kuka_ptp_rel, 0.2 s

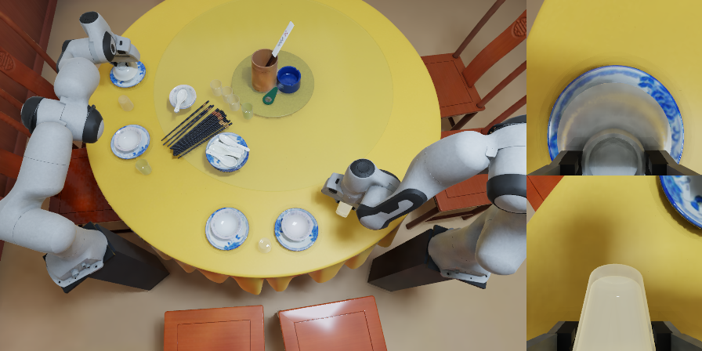R joints -13 14 8 -152 4 162 -47, 166 -297 64, -8 -3 -100, 45 89 -7, 49. L joints 33 68 27 -54 -29 123 55, 804 654 86, 11 0 -99, -1 -100 0, 43. Camera -225 -5 1264, 39 2 -92, 1 -100 -1

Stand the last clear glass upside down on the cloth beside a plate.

R: PTP_REL {A1 -10.98, A2 2.34, A3 10.58, A4 1.04, A5 17.09, A6 -1.61, A7 -17.58}
R: GRIP(39.2)
L: PTP_REL {A1 0.20, A2 1.18, A3 -0.31, A4 0.81, A5 0.00, A6 0.48, A7 -0.24}
L: GRIP(30.2)
